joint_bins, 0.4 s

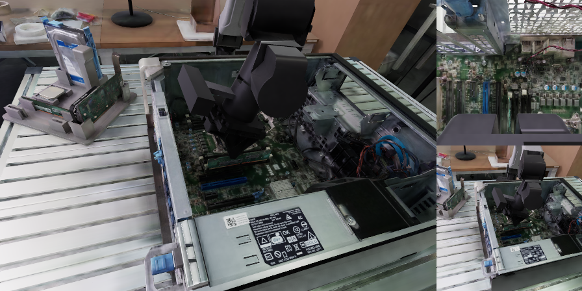R joints 19 122 99 -60 19 75, 410 127 68, 22 -27 -94, -84 -54 -4, 0. Camera 723 143 398, -69 -11 -71, -27 96 11

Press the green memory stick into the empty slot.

126 129 128 128 124 126 0
